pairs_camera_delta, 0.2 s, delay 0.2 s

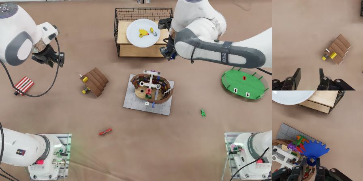R 168 -156 898, 2 37 93, 96 -26 9, 21. L -367 -119 881, 2 32 95, 100 -2 -2, 36. Camera 1065, -3 -32 -95

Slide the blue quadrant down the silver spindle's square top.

R: position x=-29 y=+61 z=-20 rotation rx=+2.7 ry=-2.3 rz=-8.4 grip=-21 | L: rotation rx=-0.1 ry=+0.0 rz=+0.0
